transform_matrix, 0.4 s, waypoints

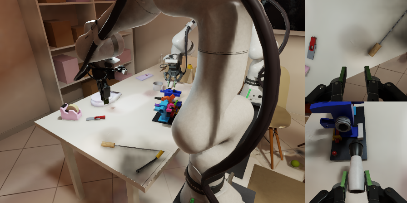R 467 -153 105, -22 67 -71, 96 27 -5, 31. L 533 387 214, 0 0 -100, -89 45 0, 33. Camera -104 936 642, 49 -73 -48, -83 -55 -1
right matrix: -0.153 0.963 -0.223 0.467 0.695 0.266 0.668 -0.153 0.703 -0.053 -0.710 0.105; gripper: 0.031
left matrix: -0.455 -0.891 -0.001 0.533 -0.891 0.455 -0.002 0.387 0.002 0.000 -1.000 0.214; gripper: 0.033

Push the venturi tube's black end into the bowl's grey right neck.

right matrix: -0.023 0.956 -0.293 0.440 0.592 0.249 0.766 -0.150 0.805 -0.156 -0.572 0.106; gripper: 0.000
left gripper: 0.034
